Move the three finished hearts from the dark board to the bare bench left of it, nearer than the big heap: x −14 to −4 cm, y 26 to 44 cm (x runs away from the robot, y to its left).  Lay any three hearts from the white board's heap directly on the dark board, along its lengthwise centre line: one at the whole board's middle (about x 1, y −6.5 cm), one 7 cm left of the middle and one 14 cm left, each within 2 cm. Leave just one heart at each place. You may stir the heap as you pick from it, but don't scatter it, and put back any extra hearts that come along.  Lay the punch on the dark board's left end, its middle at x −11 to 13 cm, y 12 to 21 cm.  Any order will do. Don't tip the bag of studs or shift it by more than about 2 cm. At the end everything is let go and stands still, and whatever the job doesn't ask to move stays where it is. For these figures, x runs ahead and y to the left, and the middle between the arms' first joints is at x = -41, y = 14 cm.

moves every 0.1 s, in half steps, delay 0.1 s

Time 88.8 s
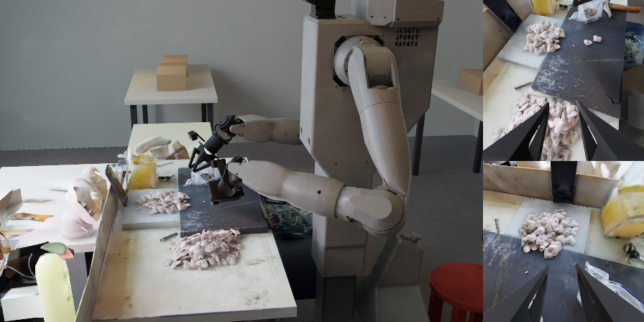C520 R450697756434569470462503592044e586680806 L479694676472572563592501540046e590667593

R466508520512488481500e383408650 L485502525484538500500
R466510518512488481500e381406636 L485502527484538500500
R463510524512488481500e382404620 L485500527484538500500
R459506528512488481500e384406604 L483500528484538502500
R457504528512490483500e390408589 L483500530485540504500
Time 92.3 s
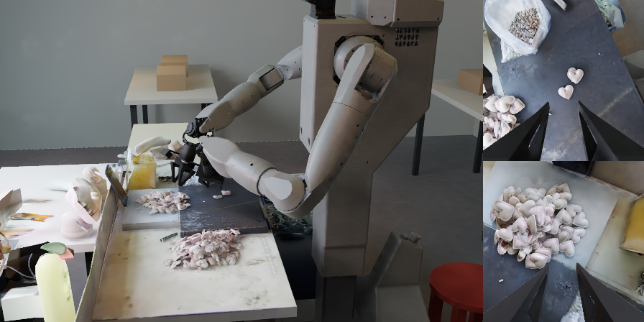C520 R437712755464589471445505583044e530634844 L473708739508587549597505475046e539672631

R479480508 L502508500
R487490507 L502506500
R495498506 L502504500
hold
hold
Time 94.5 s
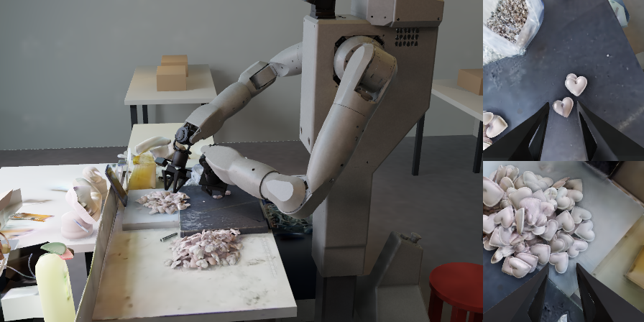C520 R429719755472588463425504566044e521630840 L476718744509587549597504475046e542674635

R494502485 L500506502
R494504485e483494490 L500508502
R495504487e485492492 L500508504
R495504489 L502508504
R501506492 L500506502
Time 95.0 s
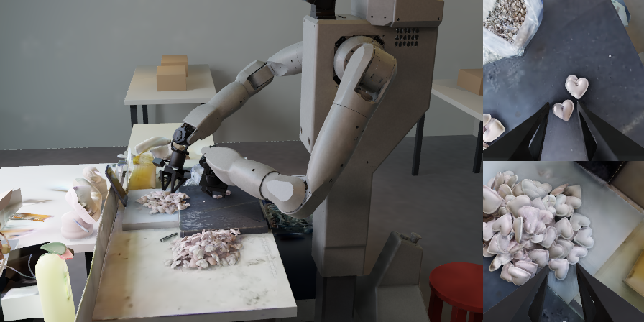C520 R427719753472588463425504566044e518629839 L476719745509587549597504475046e542674636

R501504494 L502506498
R502502496 L502504498
R503502494 L502506498
R503502494 L502506498
R503502494 L500504498
R503502494 L500504498
R502502496 L500504498
L502504498
L500504498
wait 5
R500500500500500500479 L500504498500498500477
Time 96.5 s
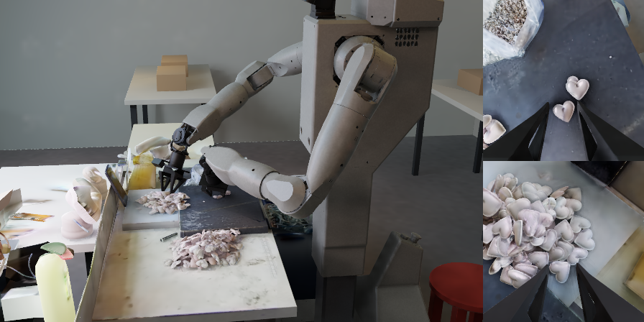C520 R427719753471588463425504566044e518629838 L476719745509586549597504475046e542675637

R500500500500500500479 L500504498500498500477
R500500500500500500489 L502502498500500500487
R498500502502500500492 L504498500502500498490
R498500502502500500493 L502496500502500498491
R498500502500500500493 L504496500500500498492
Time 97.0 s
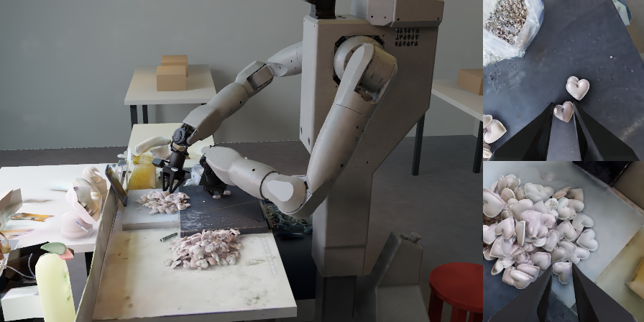C520 R427719752472588462425504566031e518629838 L476719745508587549597505475033e542675637

L504496500
L504496502
L502496502
L502496502
L502496500
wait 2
R502490502 L500478500
R503478506 L500460498
R509468507 L507450475500498500490
R511460509 L507444454502494502490
R505470509 L502464458
R508472505 L504490444
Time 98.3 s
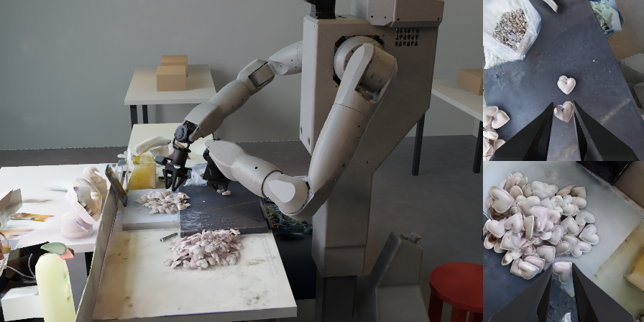C520 R430716753473589463425504566030e520627841 L479711741508586550597504476032e544674631

R518470500 L517500435500494500490
R527468495 L530502431
R531476493e510478519 L528504423500494500490
R535484490e508480517 L521500420500492502490e555498441
R540484484 L520496422500492502490
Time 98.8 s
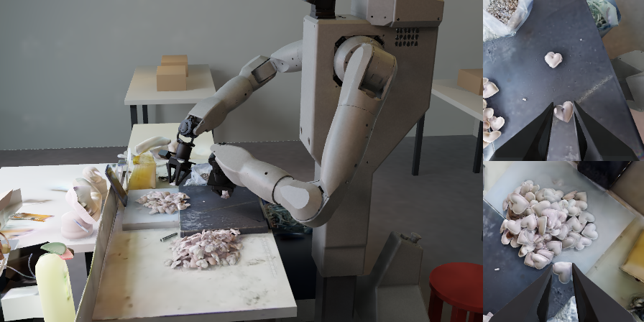C520 R433711753472589463425504566030e522624844 L484711728508587549598503480032e551673620

R519482488 L517502452
R526490487 L517502452500496500490
R538496484 L518496444
R548498481 L526494430502494502490
R534498486 L512504443498494502490
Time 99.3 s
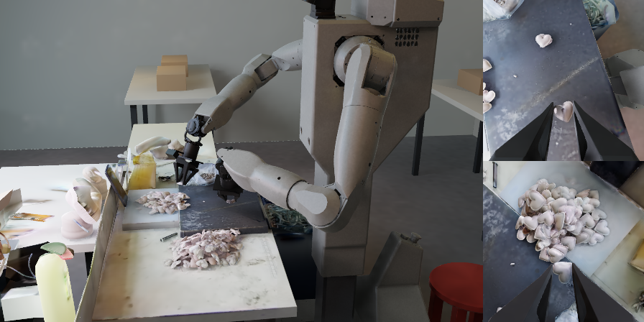C520 R442709749471588463425503566030e524623846 L489710713505586551599503484032e561672608

R532498487 L514504445
R536496484e503488508 L518496444500496500490
R544496481e505488509 L525494432502494502490
R530494485 L514502443e542488466
R520486486 L518504446498496500490
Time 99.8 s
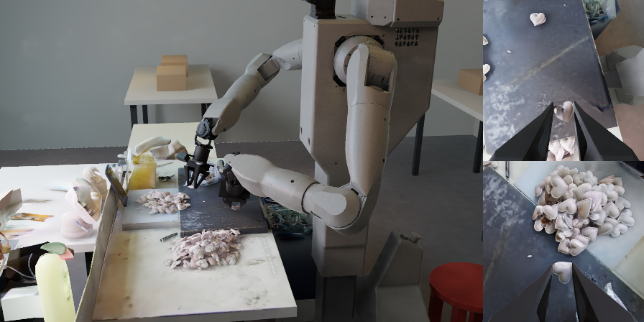C520 R452711745473589463425504566030e525622847 L494710698502586550599504489032e571668597

R532492485 L520498446
R544494481 L527496433500496500490
R536498484 L516502443
R534498486 L514502445498496502490
R536496484 L518496444502496502490
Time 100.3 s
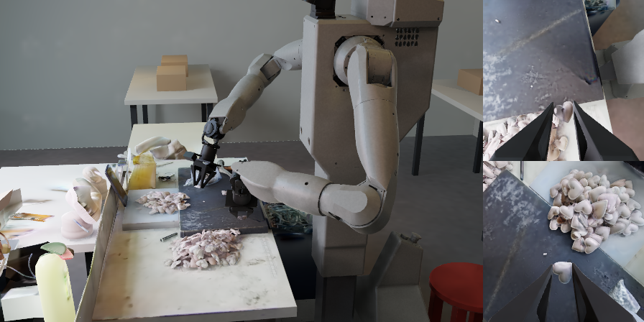C520 R458709742472588463425503566030e527623848 L499712684501587549600502493032e581662588

R542496480 L526494430502494502490
R534498484 L520504444
R530498487 L520504448498496500490
R532496485e502496502 L518498446
R538496484 L524494430500496502490
